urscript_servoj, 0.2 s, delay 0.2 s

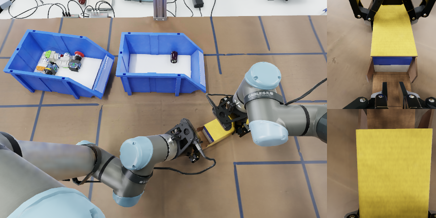R joints 89 -77 127 -140 -90 242, 450 -242 21, 0 1 -100, 89 46 0, 68. L joints -120 -123 -130 23 68 25, 388 -121 32, 33 -63 -71, -89 -46 -1, 20. Camera 152 2 771, 44 -1 -90, -2 -100 0
servoj([1.5583, -1.3485, 2.2119, -2.4406, -1.5661, 4.2260]) # right
rq_move(56) # right
servoj([-2.0938, -2.1481, -2.2746, 0.3970, 1.1846, 0.4346]) # left
rq_move(196) # left

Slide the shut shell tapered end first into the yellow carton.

rq_move(111) # right
servoj([-2.0910, -2.1411, -2.2808, 0.3951, 1.1820, 0.4359]) # left
rq_move(9) # left
